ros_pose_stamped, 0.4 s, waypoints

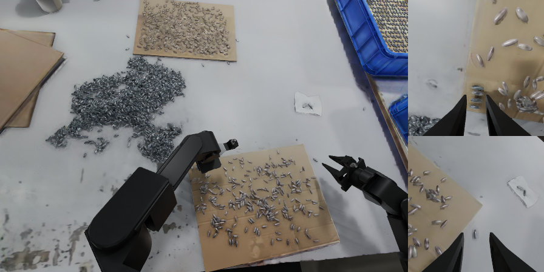R 464 -230 86, 71 36 -60, 64 -70 33, 32. L 496 189 44, 3 -5 -100, -95 -30 -2, 24. Camera 259 284 820, 39 -12 -91, -8 -99 10
right_pose: {position: {x: 0.4636, y: -0.2299, z: 0.0862}, orientation: {x: -0.806, y: -0.389, z: -0.446, w: 0.011}}
right_gripper: {position: 0.0319}
left_pose: {position: {x: 0.4965, y: 0.1889, z: 0.0443}, orientation: {x: 0.806, y: -0.591, z: 0.027, w: 0.010}}
left_gripper: {position: 0.0242}

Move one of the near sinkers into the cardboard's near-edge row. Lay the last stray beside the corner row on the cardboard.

right_pose: {position: {x: 0.4780, y: -0.2364, z: 0.0808}, orientation: {x: -0.768, y: -0.522, z: -0.370, w: 0.008}}
right_gripper: {position: 0.0323}
left_pose: {position: {x: 0.4050, y: 0.1442, z: 0.0574}, orientation: {x: 0.847, y: -0.530, z: 0.037, w: 0.023}}
left_gripper: {position: 0.0237}
